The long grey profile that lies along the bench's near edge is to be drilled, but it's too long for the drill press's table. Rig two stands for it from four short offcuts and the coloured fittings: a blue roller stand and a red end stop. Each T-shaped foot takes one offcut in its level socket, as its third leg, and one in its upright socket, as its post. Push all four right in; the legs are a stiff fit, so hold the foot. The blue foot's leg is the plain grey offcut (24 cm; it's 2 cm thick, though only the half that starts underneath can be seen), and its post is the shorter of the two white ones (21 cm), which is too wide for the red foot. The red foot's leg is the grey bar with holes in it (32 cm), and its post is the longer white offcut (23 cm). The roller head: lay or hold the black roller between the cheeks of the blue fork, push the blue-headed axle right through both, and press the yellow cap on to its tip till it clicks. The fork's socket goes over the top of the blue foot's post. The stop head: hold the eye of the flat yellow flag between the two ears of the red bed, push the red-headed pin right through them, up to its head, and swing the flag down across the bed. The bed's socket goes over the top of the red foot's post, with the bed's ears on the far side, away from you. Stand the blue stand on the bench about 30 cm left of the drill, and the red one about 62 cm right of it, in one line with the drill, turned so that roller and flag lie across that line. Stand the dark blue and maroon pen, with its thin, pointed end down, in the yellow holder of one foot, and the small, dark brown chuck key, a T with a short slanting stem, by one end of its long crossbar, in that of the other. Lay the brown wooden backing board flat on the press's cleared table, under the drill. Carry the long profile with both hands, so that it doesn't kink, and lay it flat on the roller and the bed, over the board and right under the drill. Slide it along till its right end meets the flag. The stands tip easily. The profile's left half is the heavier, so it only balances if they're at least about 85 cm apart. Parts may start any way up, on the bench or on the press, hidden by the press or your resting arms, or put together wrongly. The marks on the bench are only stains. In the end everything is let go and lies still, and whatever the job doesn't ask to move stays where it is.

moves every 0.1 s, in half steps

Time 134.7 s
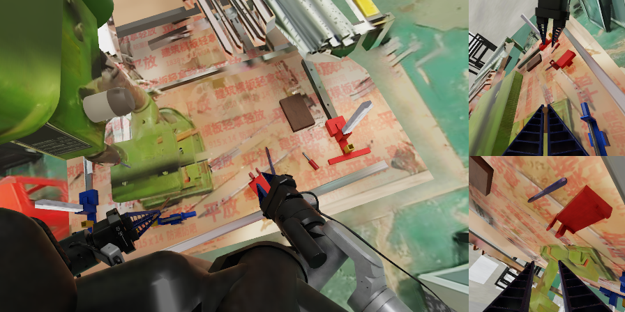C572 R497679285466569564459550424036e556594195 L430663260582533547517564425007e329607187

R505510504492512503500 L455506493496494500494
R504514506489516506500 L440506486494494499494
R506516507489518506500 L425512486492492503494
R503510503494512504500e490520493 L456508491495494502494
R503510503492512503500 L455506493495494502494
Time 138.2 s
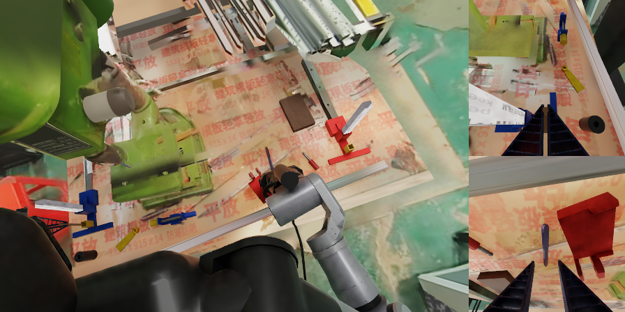C572 R508700294491593535403500475036e543628206 L354678252574564522527501404007e324592189

R502504501 L492500503
L497498503
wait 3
L500504500
L499508502
L499510502
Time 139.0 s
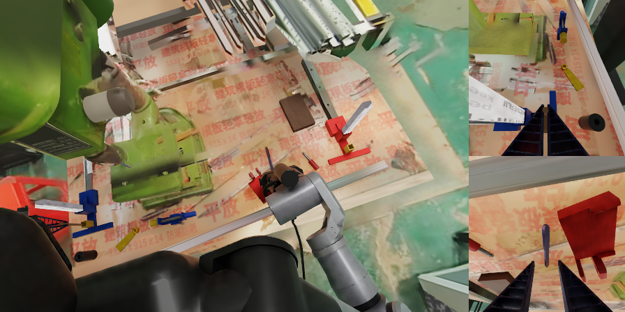C572 R508700295491594534403500476036e543628207 L353680253574564521527500404007e325594191

L499506502
L499506502
L498508504
L498510504501500498494
L499506502
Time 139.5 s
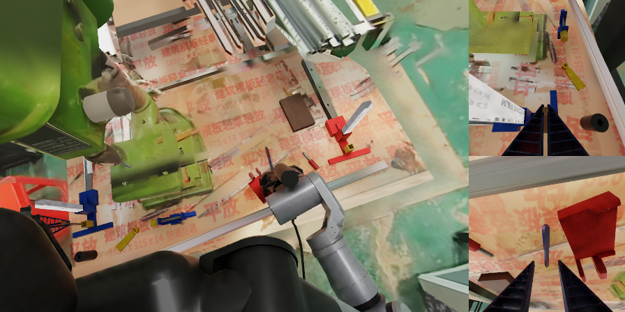C572 R508701295491594534403500476036e543628207 L353682253575563521527500404007e325596191

L499506502
L499508502
L500510500
L498506499
L497506501
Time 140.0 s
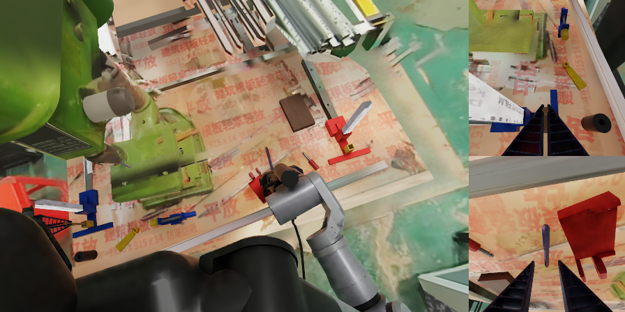C572 R508701295491594534403500476036e543628207 L353684253575563521527500404007e325598192

L499510502
L500510500
L500506500
L497506501
L500510500
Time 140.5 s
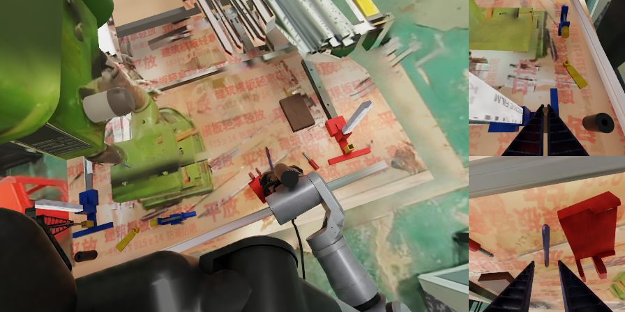C572 R508701295491594534403500476036e543628207 L353686253575563521527500404007e326599193

L500510500
L499508502
L497508501
L499508502
L500510500
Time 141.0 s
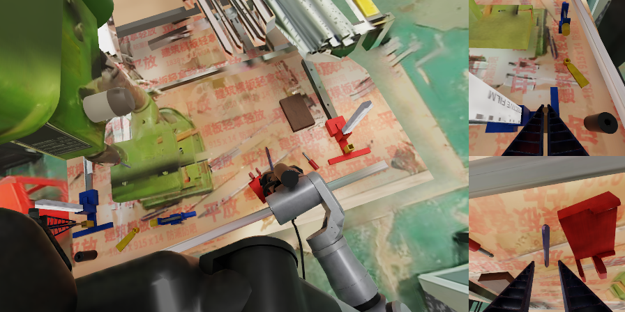C572 R508701295491594534403500476036e543628207 L353688253575563521527500404007e326601193

L500506500
L498506499
L497508501
L500510500
L499506502
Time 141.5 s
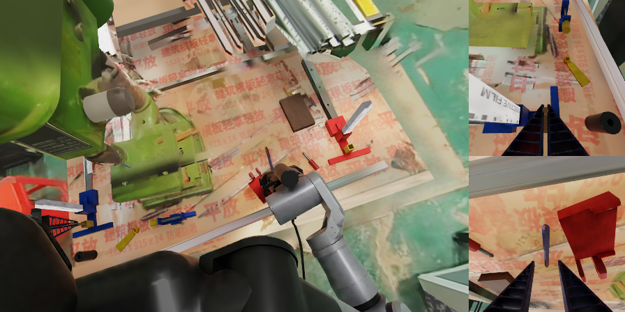C572 R508701295491594534403500476036e543628207 L353690253575563521527499404007e327603194

L499508502
L499508502
L500510500
L498506499
hold
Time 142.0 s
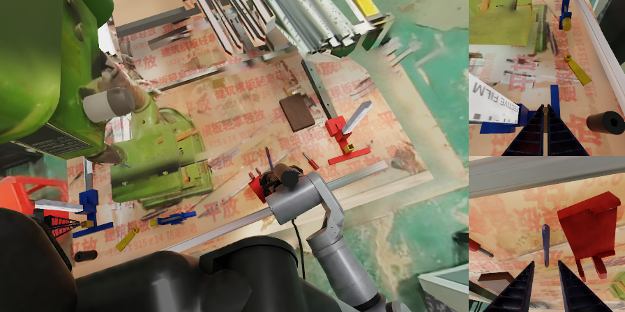C572 R508701295491594534403500476036e542628207 L353692253575563521527500404007e327604195

hold
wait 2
R501524503497500501500
R501546507
R500550511
R496546514
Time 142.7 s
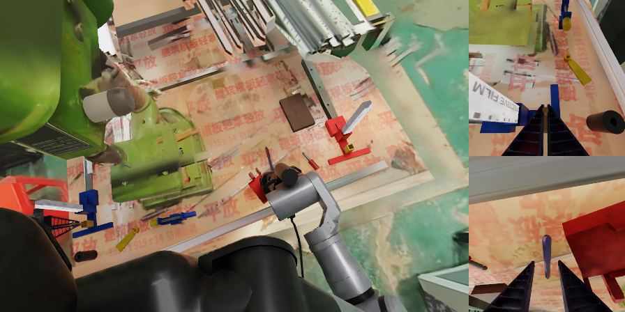C572 R508709296491594533403499476036e541631208 L353692253575563521527500404007e327604195

R498528510
R498512504
R499504502501500498463 L500500500500500500531
R499500502501500498463 L500500500500500500531
R499500502500500500478 L500500500500500500523
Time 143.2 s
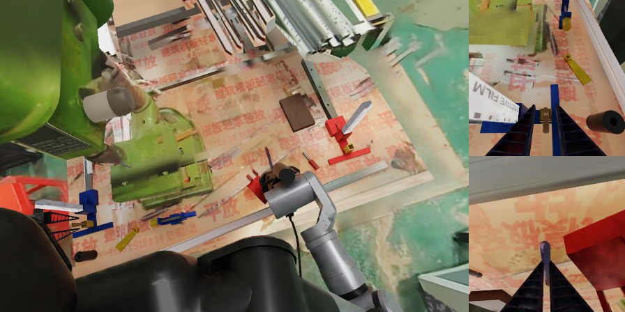C572 R508712297492594533403500476010e539632210 L353692253575563521527500404034e327604195

R499498502500500500491 L500500500500500500505
R500498500500500500491
R502500501500498500491
hold
R507470503502496496491 L498500499
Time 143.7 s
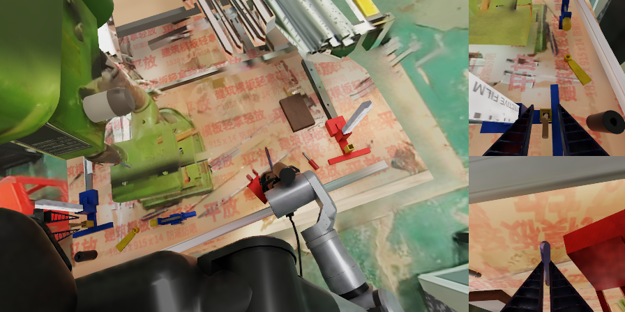C572 R508711297492594532403500475010e540632210 L353692253575563521527500404036e327604195

R513442506503492493491 L497498501
R526450511507482484491e518484499 L496496500
R536470512509476475491e517484501 L496496498
R542480510507474475491 L496496498
R538480508507472475491 L495496498
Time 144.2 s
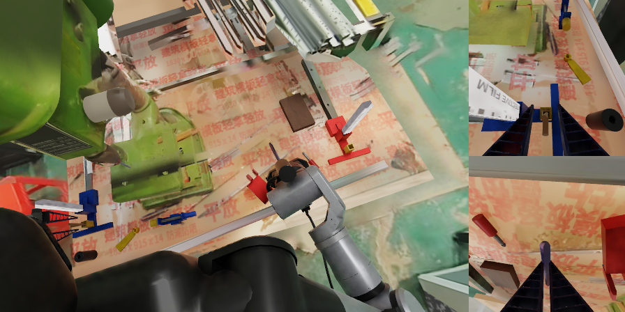C572 R516702299502593537411519458010e546627211 L353691253575563521527500404036e327604195

R538480508508474473491 L495496498
R535480509507474475491 L494496499
R535480509507472475491 L494496499
R537480510507472475491 L493496501
R535482509507472475491 L493496501
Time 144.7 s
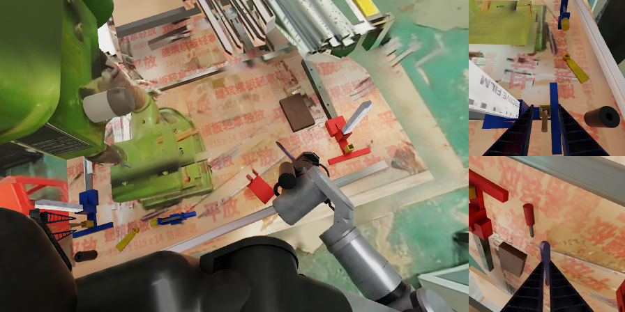C572 R525697302513589544429539442010e552620212 L352691252575563521527499404036e327603195

R535482509507472475491e511478490 L495496502
R534482507507472475491e510478487 L496494500
R537478510509474475491 L494494499
R537480510507474475491 L494494499
R535482509508474473491 L496496500e497488507
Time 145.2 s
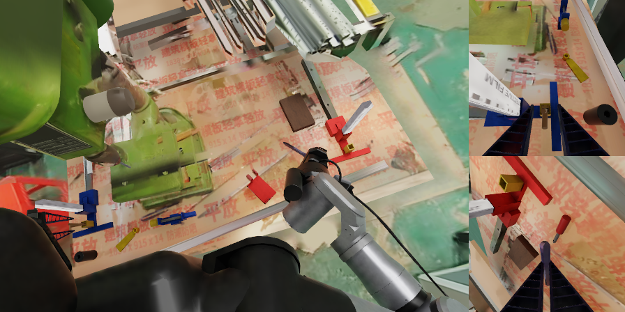C572 R535692305521581555460559430010e556612210 L351689252575563521527500404036e327603195

R534482511510472474491 L496496500e497488507
R532484506507472475491 L493500497
R535484505505474474491 L495498498
R535482509507474475491 L494496499
R535484509507474475491 L495496498
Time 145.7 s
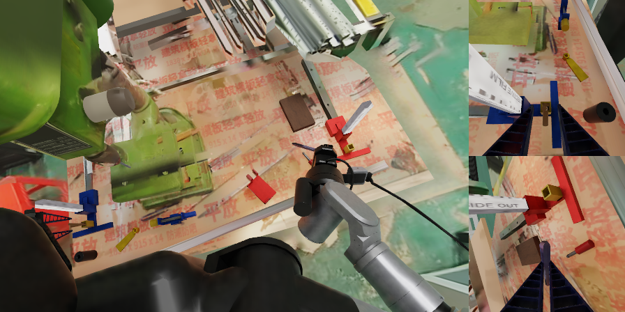C572 R543687307524571566494569428010e558605207 L349689252575563521527500404036e326601196

R534484507508474473491 L494496499
R532484508508474473491e498484479 L494496499
R532486506507474475491 L494496499
R532484506507474475491 L494496499
R532486506505474474491 L496494500
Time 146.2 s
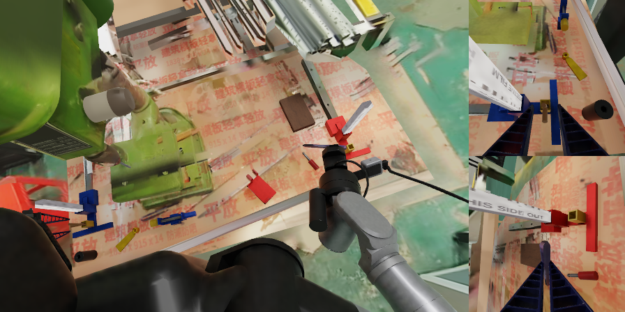C572 R551683309522560577528572436010e558601203 L348688252575563521527499404036e326601196

R530486507505474474491 L496494500
R528486506508474473491e488502477 L496494500
R526488505508474473491e484510473 L496496500
R526490505507474475491 L494496499
R526488505507474475491 L496496500
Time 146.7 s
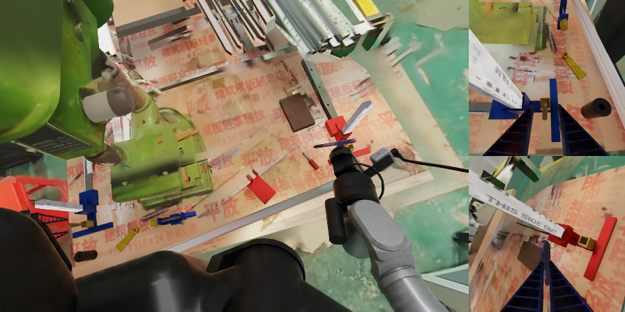C572 R556680311515551585557566450010e556601199 L347687251575563521527499404036e326600195

R524488504507474475491 L496494500
R523488504507474475491 L494494499e497490507
R522490505508474473491 L494494499e499490508
R521490507508474473491 L493500497
R521488507507476475491 L494498499
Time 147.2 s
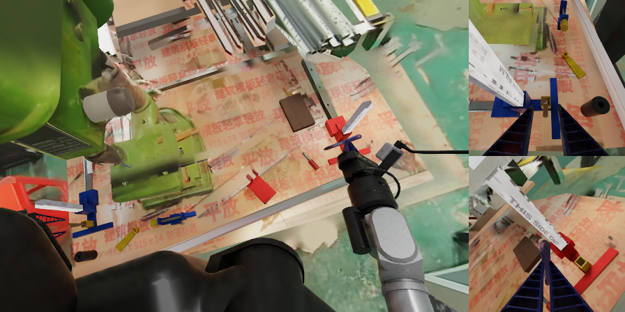C572 R561678312503542590583549474010e549610193 L346686251575563521527500404036e326599196

R521488507507476475491 L496496500
R519488506509474475491 L496496498
R520488505509474475491 L495496498
R522488505507476475491 L495496498
R520490505508476473491 L494496499
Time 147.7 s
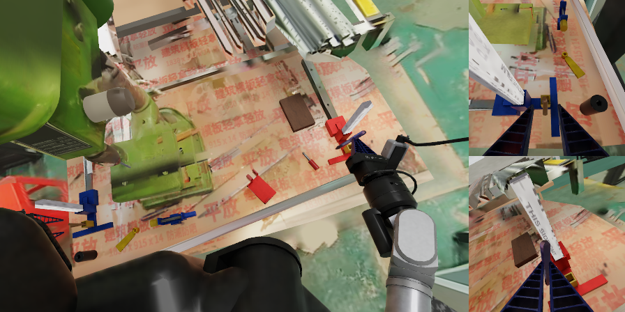C572 R565676313490537592596528499010e544619195 L345685251575563521527500404036e326598196

R518490504510474474491 L494496499
R518490504507476479491 L496496500
R517490506506482483491e516500523 L496496500
R513492506505484485491 L496496500
R508496501505484485491 L496496500
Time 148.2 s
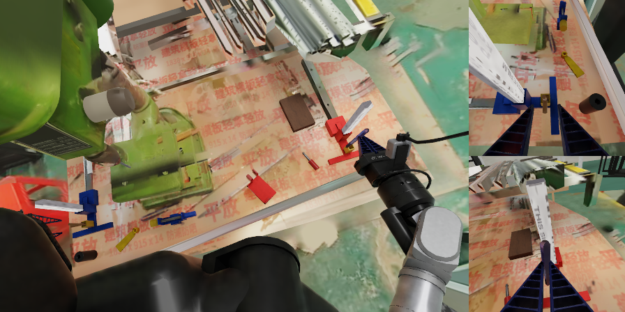C572 R568674314478535591598510519010e546621200 L345685251575563521527499404036e326598196

R510492502505484485491 L496496500
R512492503505486485491 L496496500
R509492504503490488491 L497498503e499490508
R504496502502496496491 Le499492508
R502496501 L496502498
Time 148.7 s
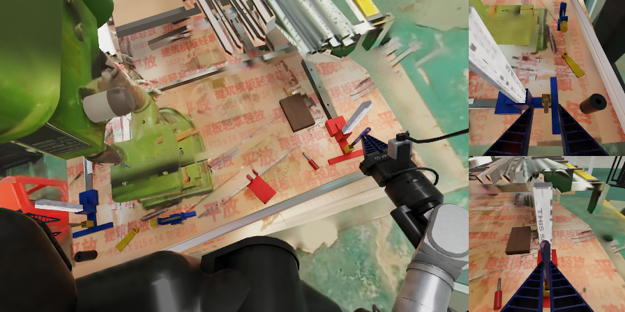C572 R569674314474535590596500528010e547622204 L344684251575563521527500404036e325597197

L497500497
hold
hold
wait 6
R501504498
R501510498
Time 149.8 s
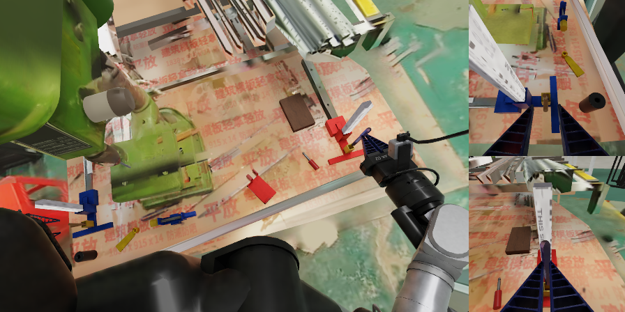C572 R569674314473535590596500528010e547622204 L344684251575563521527500404036e325597197

R499512497
R499512497
R499514497
R498516499
R496512498
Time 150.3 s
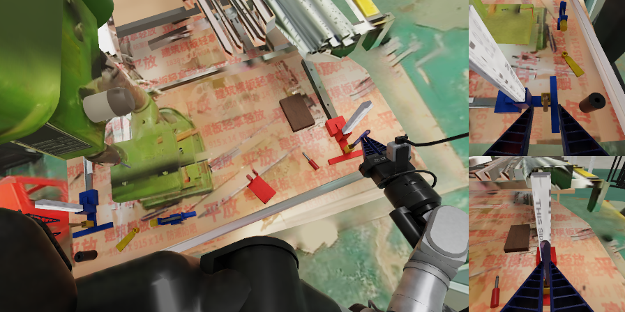C572 R570676314474534590596500528010e546623205 L344684251575563521527500404036e325597197

R496512498
R497516501
R497514501
R498512499
R498516499
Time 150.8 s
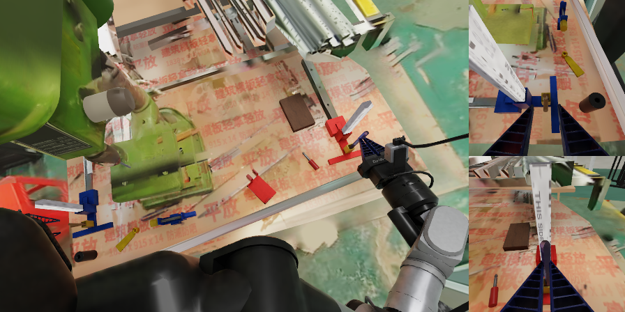C572 R570679314474534590596500528010e546625206 L344684251575563521527500404036e325597197

R498514499
R499514497
R498516499
R498514499
R498514499
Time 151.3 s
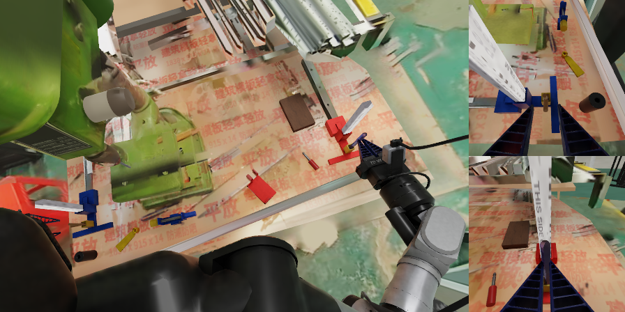C572 R570682314474534590596500528010e545626208 L344684251575563521527500404036e325597197

R498516499
R499514497
R499514497
R498516499
R498514499
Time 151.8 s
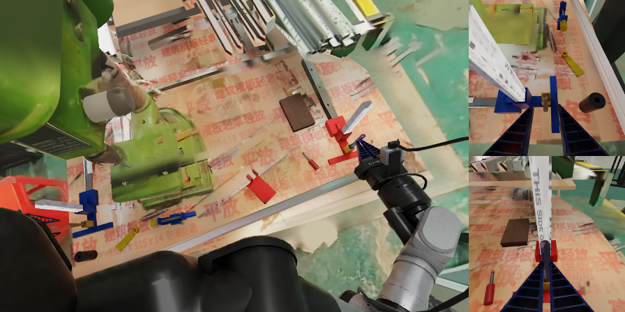C572 R570684314474534590596500528010e545627209 L344684251575563521527500404036e325597197

R498508499
R498506499
R498504499
R499504497
R499504497
R499504497
R498504499
R498504499
R499504497
R499504497
R498504499
R498504499
R499504497
R499504497
R498504499
R498504499
R499504497
R499504497
R498504499
R498504499
R499504497
R499504497
R498504499
R498504499
R499504497
R499504497498500499531
R498504499498500499531
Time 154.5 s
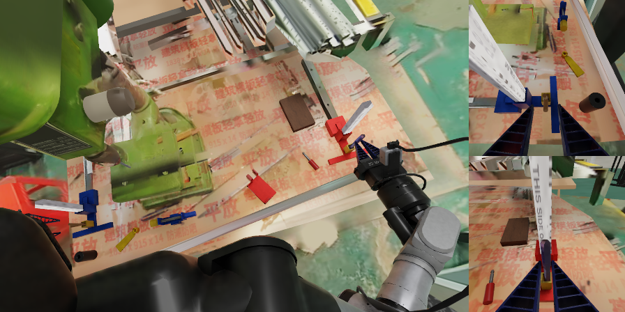C572 R569685314474534590596500528026e545627210 L344684251575563521527500404036e325597197

R498502499498500499523
R498502499500500500505
hold
hold
hold
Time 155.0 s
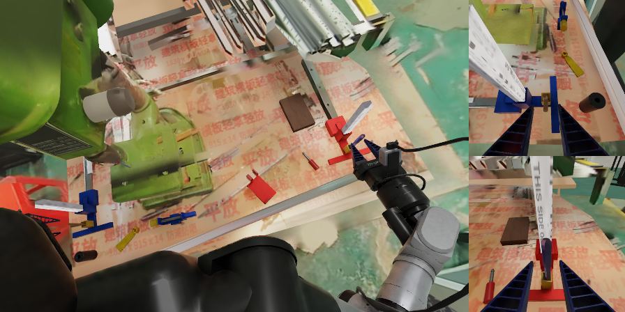C572 R569685313474535590596500528040e544627209 L344684251575563521527500404036e325597197

R508490473
R516480446
R518484455
R482498472495502496540
R449510473494502495540
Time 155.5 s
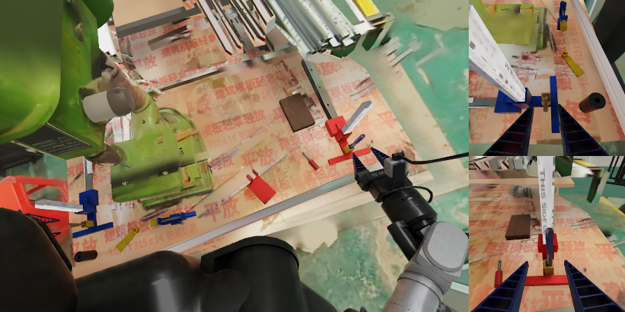C572 R569683304475537590596499527064e543625201 L344684251575563521527500404036e325597197

R432522485491502496540
R433526507491502496522
R432524515493500497510
R440526526495500498500
R446528537495498498500
